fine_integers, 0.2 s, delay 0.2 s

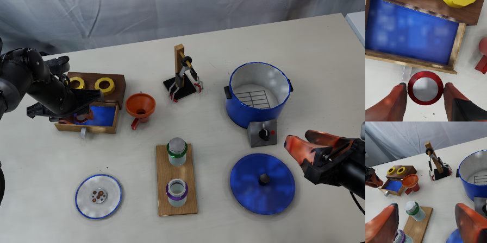R 189 -207 277, 84 39 -37, 21 -87 -45, 54. L 433 186 104, 13 -20 -97, -6 -98 19, 35. Camera -9 39 743, 50 -11 -86, -21 -98 0
18868,-20663,27719,-22473,723,-13611,5392,43250,18560,10365,29363,-708,1999,3468

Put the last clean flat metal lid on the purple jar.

16061,-19305,29420,-20206,1603,-12923,5415,39266,14762,14253,27660,1911,1496,2404
